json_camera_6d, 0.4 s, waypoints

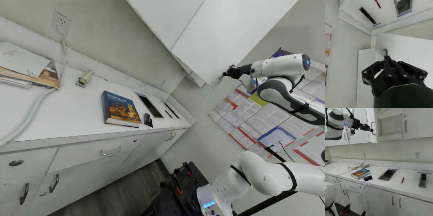R 445 -240 723, -42 -15 89, -78 -45 -44, 9. Camera 357, 60 -74 -29
{"arm": {"position": [0.445, -0.240, 0.723], "rotation": [-0.467, 0.881, -0.068, -0.778, -0.447, -0.442], "gripper": 0.009}}

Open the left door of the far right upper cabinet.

{"arm": {"position": [0.416, -0.210, 0.595], "rotation": [-0.534, 0.843, -0.066, -0.799, -0.529, -0.285], "gripper": 0.000}}
